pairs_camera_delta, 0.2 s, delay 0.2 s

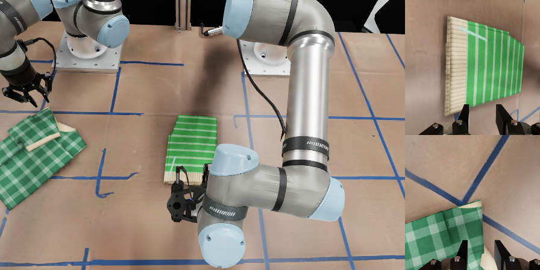R -514 -108 855, -6 50 86, 84 -44 32, 32. L 12 117 750, -7 -21 98, 3 -98 -21, 32. Camera 810, 7 -50 -86

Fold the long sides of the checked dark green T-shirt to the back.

R: position x=+0 y=+0 z=+0 grip=-1 | L: position x=+3 y=-2 z=-10 rotation rx=+0.0 ry=+0.0 rz=-0.1 grip=+1
